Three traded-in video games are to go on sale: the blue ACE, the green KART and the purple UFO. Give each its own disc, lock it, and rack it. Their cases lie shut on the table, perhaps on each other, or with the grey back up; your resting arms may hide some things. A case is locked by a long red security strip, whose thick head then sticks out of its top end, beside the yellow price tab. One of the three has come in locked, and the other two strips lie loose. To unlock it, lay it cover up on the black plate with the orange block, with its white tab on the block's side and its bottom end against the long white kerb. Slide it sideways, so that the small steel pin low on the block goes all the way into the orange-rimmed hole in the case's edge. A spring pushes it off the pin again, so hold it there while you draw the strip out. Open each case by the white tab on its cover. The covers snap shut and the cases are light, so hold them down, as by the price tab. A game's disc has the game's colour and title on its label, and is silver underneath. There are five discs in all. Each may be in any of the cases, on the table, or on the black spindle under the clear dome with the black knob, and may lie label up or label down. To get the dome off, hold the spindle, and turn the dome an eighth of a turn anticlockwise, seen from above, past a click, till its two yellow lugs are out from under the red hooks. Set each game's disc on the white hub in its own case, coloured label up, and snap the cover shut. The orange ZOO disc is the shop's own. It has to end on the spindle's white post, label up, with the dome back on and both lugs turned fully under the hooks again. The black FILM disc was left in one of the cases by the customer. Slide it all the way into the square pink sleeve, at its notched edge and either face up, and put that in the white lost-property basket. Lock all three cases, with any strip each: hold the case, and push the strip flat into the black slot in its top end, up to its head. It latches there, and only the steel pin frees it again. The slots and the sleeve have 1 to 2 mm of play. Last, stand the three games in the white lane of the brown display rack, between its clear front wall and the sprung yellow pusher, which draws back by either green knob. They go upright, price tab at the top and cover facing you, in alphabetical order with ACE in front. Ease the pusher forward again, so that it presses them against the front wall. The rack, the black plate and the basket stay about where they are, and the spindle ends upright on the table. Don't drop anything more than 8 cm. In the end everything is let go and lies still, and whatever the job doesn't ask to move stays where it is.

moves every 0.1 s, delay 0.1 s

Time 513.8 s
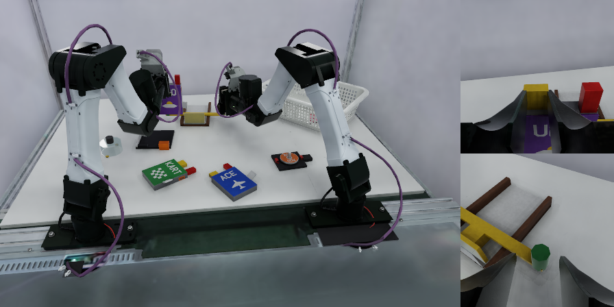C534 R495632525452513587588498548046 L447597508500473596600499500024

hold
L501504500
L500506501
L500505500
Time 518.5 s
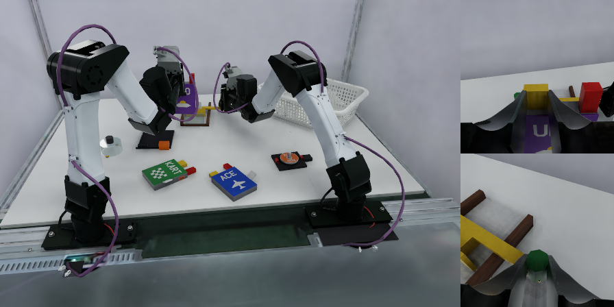C534 R493637542453512587588499548021 L460593502501473596600501499024

R500503527498500498490 L517490520505501498490
R500503528498500498490 L516496526503502499490
R500501521 L510493531503501499490
R500499514499500499490 L506491534503501499490
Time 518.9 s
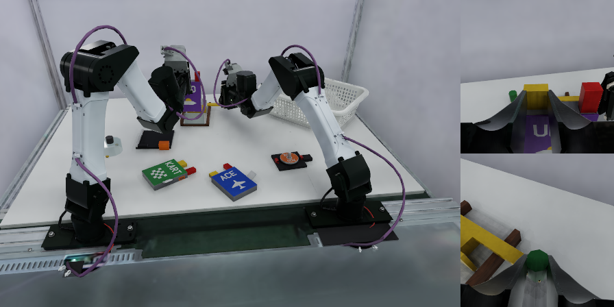C534 R493637551453513587588499548021 L464594508500472596600500500024

R500499507 L503490535503502500490
R500500503 L503492536502502500490
R500499502 L505494535501503500490
L507495536501503500490
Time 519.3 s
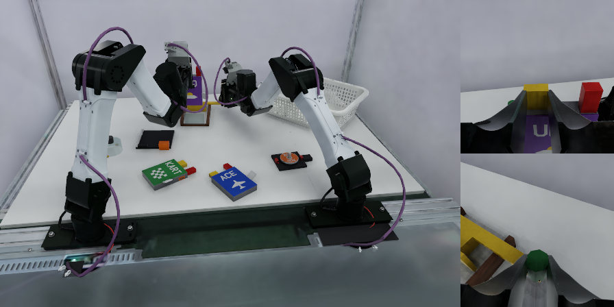C534 R493637553453513587588499548021 L464593518498470595600500502024

L507496535501504500490
L506496535501504499490
L505500533501503499490
L505501531502503499490
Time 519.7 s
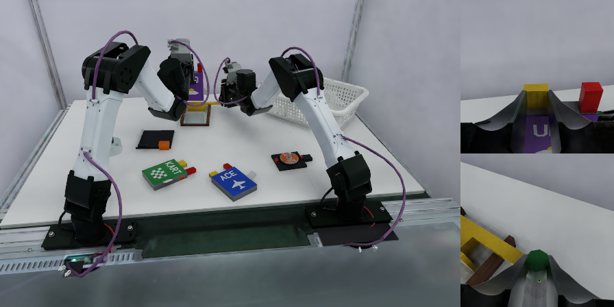C534 R493637553452513587588499548021 L464595528498470595600501502024

L506508525503503499490
L505514521503503499490
L504515515503503498490
L504509511505503497490
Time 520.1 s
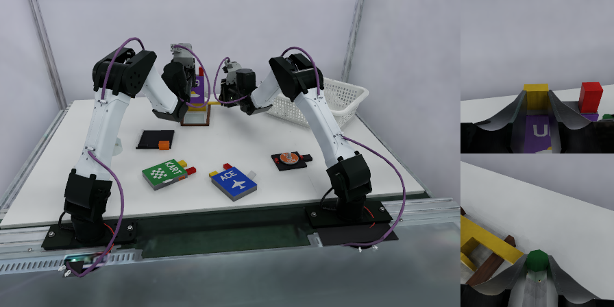C534 R493637553452514587588499548021 L464602536499472596600502502024

L503499507507502497490
L503491506508502496490
L503487505509502496490
L503486505508502496490
